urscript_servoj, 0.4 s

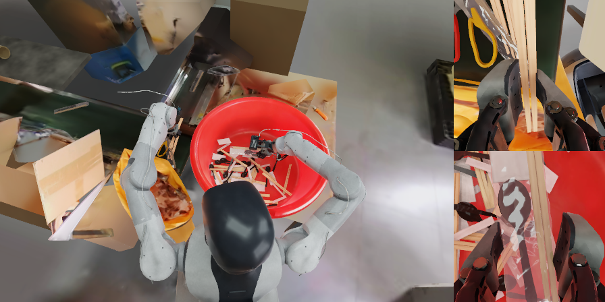R joints 39 -48 -57 -89 -3 -38 11, 521 -160 158, 30 63 -72, 95 -26 16, 48. L joints -21 -71 42 -43 -39 -6 -74, 607 256 205, 17 -1 -98, -30 -95 -4, 12. Camera -103 20 1257, 50 -3 -87, -6 -100 0
servoj([0.6723, -0.8368, -0.9899, -1.5478, -0.0517, -0.6623, 0.1900]) # right
rq_move(159) # right
servoj([-0.3676, -1.2364, 0.7283, -0.7491, -0.6889, -0.1055, -1.2988]) # left
rq_move(232) # left

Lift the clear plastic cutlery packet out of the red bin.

servoj([0.7540, -0.7807, -0.9836, -1.6577, -0.0627, -0.6779, 0.2421]) # right
rq_move(246) # right
servoj([-0.2560, -1.2635, 0.7425, -0.6921, -0.7034, -0.0213, -1.2370]) # left
rq_move(255) # left
